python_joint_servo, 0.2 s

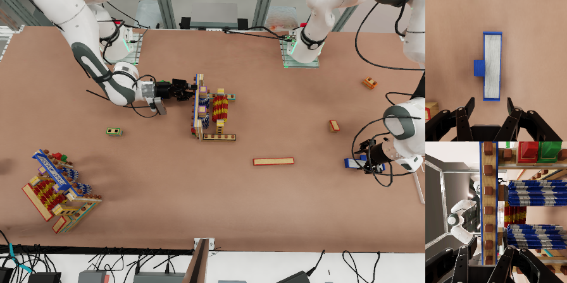R joints 8 28 22 -139 113 105 -82, 347 -54 176, -1 100 0, 0 0 -100, 54. L joints 8 35 7 -105 -10 138 -67, 627 674 65, 0 -2 -100, 100 -6 0, 69. Camera 839 24 935, -32 0 -95, -1 100 0
right.servo_j([0.140, 0.492, 0.376, -2.425, 1.977, 1.836, -1.430])
right.gripper.move(0.054)
left.servo_j([0.136, 0.606, 0.121, -1.829, -0.168, 2.405, -1.175])
left.gripper.move(0.069)

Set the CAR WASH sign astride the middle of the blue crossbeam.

left.servo_j([0.137, 0.630, 0.131, -1.820, -0.151, 2.424, -1.165])
left.gripper.move(0.070)
